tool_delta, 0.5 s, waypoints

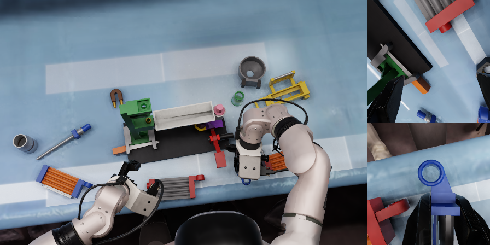R 152 926 137, -5 86 -50, -99 0 11, 19. L -135 888 111, 5 93 36, -44 34 -83, 80. Camera 952, 0 96 28, 100 0 0

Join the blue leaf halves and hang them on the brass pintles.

R500500500500500500481 L426558500459455501501
